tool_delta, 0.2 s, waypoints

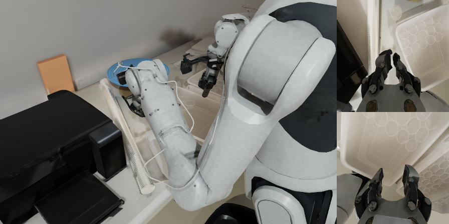R 143 528 852, -23 97 0, 8 2 100, 54. L -94 536 741, -14 83 55, 88 -15 46, 2. Camera 664, 0 59 80, 100 0 0

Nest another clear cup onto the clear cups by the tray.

R499504500499500500501 L521504515498499505498
